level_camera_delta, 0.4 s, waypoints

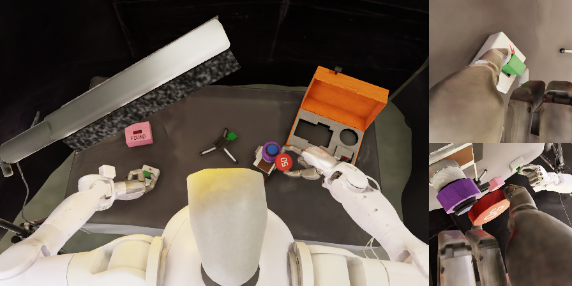R 243 1127 339, -75 66 3, 11 16 -98, 57, tips -45 -70 200, -43 -140 199, -18 -80 97, 2 -80 89, 20 -86 80. L -260 1213 326, 28 51 81, 95 0 -33, 25, tips -38 85 195, -37 121 197, -16 78 99, 5 79 94, 23 83 83. Camera 1272, -1 94 34, 100 1 0

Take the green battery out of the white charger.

R469499555485490471488t500500500i500500500 L500500500500500500491m500500500
